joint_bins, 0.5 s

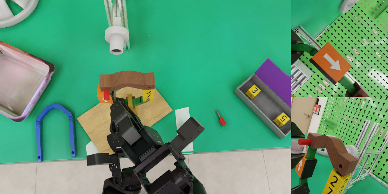R joints 7 -11 39 -131 -72 4 -43, 422 58 277, 85 48 -21, 1 -43 -90, 27. L joints -8 6 -59 -63 50 -66 29, 488 74 125, 98 15 14, 1 -71 70, 12. Camera 207 4 978, 33 -1 -94, -4 -100 0

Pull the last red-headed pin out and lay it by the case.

104 127 143 147 120 108 125 67 128 128 128 128 128 128 128 0
